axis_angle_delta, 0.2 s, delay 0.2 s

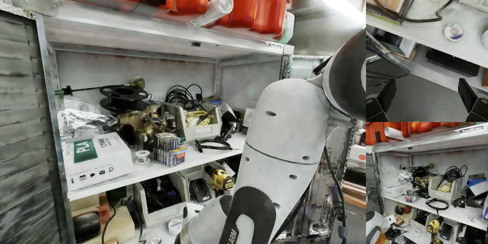R 569 283 -257, 52 24 -82, 42 -91 1, 89. Camera 162 448 275, 86 -45 -22, -46 -89 1

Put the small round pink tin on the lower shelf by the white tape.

position: -0.2 0.2 0.0; rotation: -0.08 0.74 -0.67 1.6; gripper: 8.9
